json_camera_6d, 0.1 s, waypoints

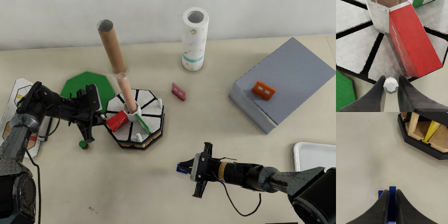R 51 171 812, -77 1 64, 25 -91 32, 7. L -205 23 801, 49 22 85, 28 88 -39, 13. Camera 865, -2 -39 -92
{"right": {"position": [0.051, 0.171, 0.812], "rotation": [-0.592, -0.409, -0.695, 0.253, -0.913, 0.321], "gripper": 0.007}, "left": {"position": [-0.205, 0.023, 0.801], "rotation": [0.829, -0.423, -0.366, 0.278, 0.879, -0.387], "gripper": 0.013}}

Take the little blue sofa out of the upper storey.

{"right": {"position": [0.055, 0.200, 0.825], "rotation": [-0.576, -0.429, -0.696, 0.221, -0.901, 0.373], "gripper": 0.000}, "left": {"position": [-0.202, 0.022, 0.802], "rotation": [0.820, -0.434, -0.373, 0.293, 0.878, -0.378], "gripper": 0.000}}
